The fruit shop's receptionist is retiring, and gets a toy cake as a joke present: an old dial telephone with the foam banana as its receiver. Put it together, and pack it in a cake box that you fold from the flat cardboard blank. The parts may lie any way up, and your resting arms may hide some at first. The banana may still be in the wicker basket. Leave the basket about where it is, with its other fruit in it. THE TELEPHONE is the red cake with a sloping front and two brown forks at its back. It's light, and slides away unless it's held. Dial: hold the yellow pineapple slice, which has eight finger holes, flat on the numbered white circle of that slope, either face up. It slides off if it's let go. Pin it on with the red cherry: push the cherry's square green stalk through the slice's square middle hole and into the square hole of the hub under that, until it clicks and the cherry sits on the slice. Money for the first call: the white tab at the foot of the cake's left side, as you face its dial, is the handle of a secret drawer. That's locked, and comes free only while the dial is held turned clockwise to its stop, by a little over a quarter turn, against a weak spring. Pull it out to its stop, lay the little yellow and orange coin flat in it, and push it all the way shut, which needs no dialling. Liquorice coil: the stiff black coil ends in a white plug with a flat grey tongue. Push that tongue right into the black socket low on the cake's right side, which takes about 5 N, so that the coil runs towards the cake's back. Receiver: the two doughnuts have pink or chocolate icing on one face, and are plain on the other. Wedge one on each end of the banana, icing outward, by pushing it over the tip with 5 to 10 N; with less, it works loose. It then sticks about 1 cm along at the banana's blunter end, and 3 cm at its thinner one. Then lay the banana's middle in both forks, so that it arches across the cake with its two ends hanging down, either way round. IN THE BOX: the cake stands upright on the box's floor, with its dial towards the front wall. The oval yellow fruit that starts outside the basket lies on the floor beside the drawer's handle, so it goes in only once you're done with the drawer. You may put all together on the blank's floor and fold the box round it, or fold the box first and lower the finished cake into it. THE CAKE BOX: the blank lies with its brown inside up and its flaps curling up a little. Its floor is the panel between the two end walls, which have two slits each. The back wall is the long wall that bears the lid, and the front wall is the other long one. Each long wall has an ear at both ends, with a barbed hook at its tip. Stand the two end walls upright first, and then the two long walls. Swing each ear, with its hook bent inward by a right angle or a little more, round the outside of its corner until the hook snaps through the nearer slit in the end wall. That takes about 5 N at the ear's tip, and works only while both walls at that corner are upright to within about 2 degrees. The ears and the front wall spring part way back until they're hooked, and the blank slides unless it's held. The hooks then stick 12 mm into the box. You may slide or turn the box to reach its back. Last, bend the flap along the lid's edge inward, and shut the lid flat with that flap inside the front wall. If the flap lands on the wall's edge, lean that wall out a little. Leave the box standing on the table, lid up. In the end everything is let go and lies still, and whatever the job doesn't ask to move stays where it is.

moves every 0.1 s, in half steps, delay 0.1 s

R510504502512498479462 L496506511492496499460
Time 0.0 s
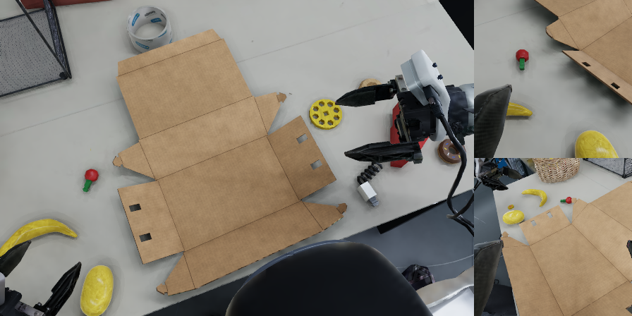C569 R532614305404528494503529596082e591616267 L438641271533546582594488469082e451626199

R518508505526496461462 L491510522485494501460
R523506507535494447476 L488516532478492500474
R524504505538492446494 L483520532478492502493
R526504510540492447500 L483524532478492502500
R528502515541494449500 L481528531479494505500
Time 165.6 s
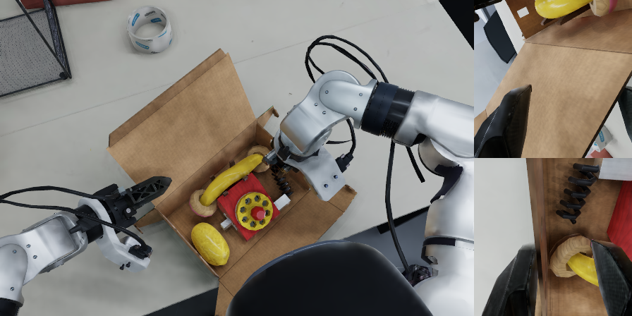C569 R520657307492599511424501436039e561597292 L473641297562545564443582497054e440600228

R507500503501500498512 L484504502498494506500
R506498502 L487502501499494504500
R505500504 L490502503
R504500501 L495502502
hold
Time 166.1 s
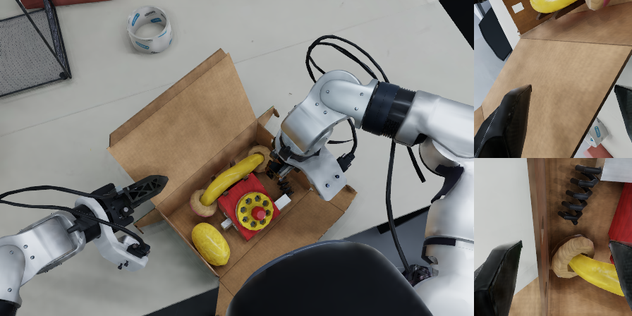C569 R521657307492599511424501435057e561597292 L471641298560547565442581495054e440600228

hold
hold
R499486502
R501474503
R500464500501500498500
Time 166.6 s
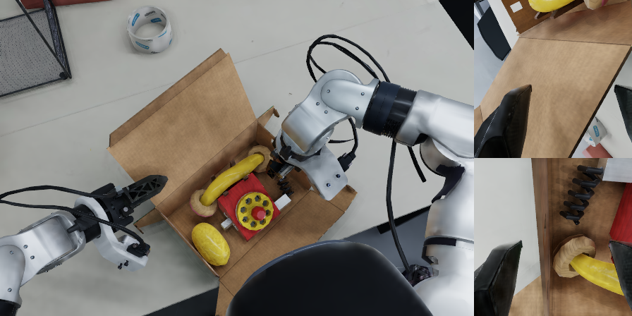C569 R521655307493599511424502435057e562597292 L471641298560547565442581495054e440600228

R501464498
R494474515511494517500
R488484532518486537500
R481492550528480545500
R469492559530478546500
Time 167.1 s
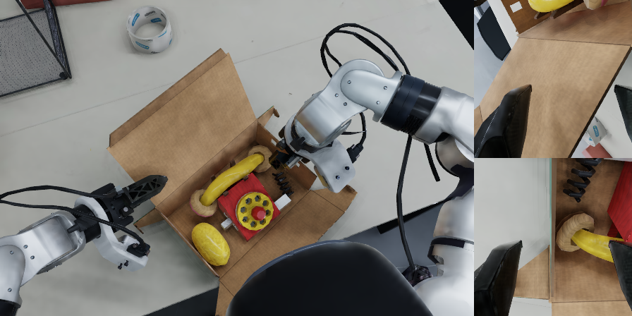C569 R520650310480597516426496433057e565595291 L471641298560547565442581495054e440600228

R457484561528474543500
R447478561525472542500
R448478546517460517500
R452482535511454494500
R470490533509452478500
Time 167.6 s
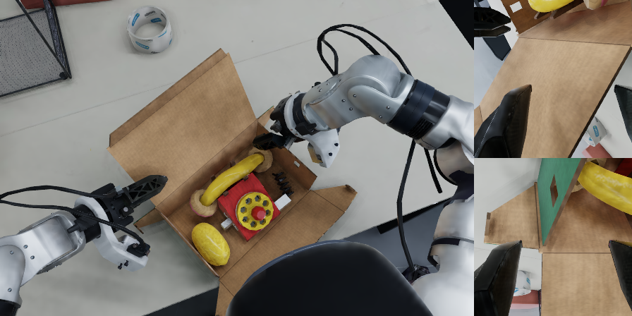C569 R509648319451585520448489415057e566599291 L471641298560547565442581495054e440600228

R489502534506456472500
R502510533509456471500
R504512529511454472500
R507512520507470481500
R514510514504488489500
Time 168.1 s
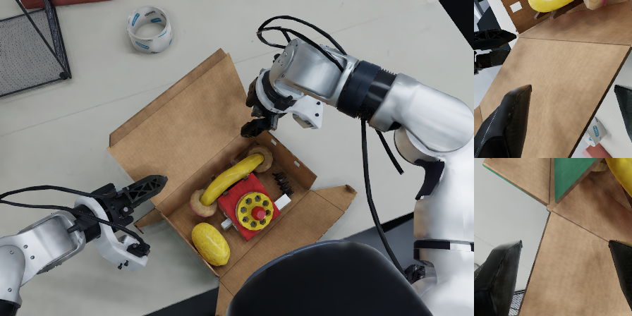C569 R504647324460591508481500402057e552592293 L471641298560547565442581495054e440600228

R513506509
R506498507
R503496508
R502496507
R502496507
